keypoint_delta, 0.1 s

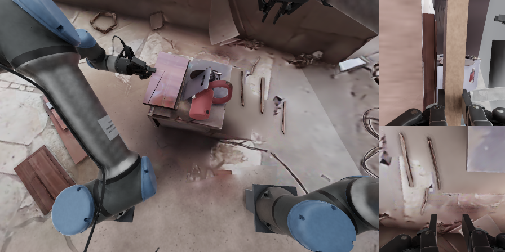R 254 389 486, 5 99 13, -97 1 25, 30. L -181 609 451, 97 -1 -23, 0 -100 3, 20. Camera 841, -3 96 29, 100 3 0

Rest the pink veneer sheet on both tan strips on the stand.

R500500500496500501505500499 L503505499500520499500480500
